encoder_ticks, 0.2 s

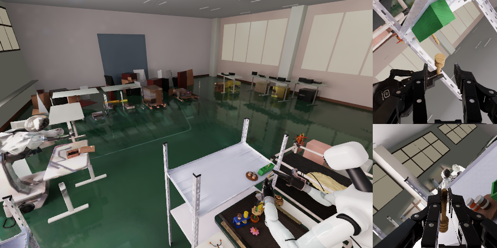R joints 50 -64 -62 29 36 -74 -20, 586 -133 411, 81 51 28, 53 -44 -72, 8. L joints -49 59 36 -77 -129 -29 43, 554 -30 374, 64 -77 -10, 62 43 65, 36. Camera -117 1122 1421, 79 -45 -42, -49 -87 0
2622,1324,1337,2378,2452,1205,1824,8,1487,2717,2453,1174,585,1714,2541,36

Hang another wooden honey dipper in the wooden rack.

2622,1324,1337,2377,2452,1205,1824,0,1471,2729,2471,1175,598,1732,2525,36
